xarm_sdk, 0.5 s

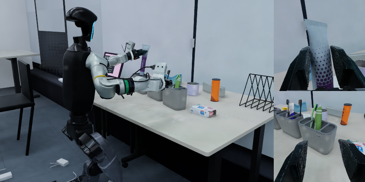R 276 -286 174, 88 46 -15, 46 -89 -2, 45. L 490 154 267, 95 -20 23, -18 -98 -10, 27. Camera -510 -1138 450, 56 78 -27, 81 -59 -1
right.set_servo_cartesian([276.2, -285.7, 174.2, -173.3, -81.3, 20.6])
right.set_gripper_position(466)
left.set_servo_cartesian([490.1, 154.0, 267.3, -23.2, -75.8, -167.9])
left.set_gripper_position(282)

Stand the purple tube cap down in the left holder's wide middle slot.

right.set_servo_cartesian([276.3, -285.6, 174.3, -173.6, -81.3, 21.0])
right.set_gripper_position(469)
left.set_servo_cartesian([488.6, 149.1, 201.4, -25.8, -75.8, -166.0])
left.set_gripper_position(0)
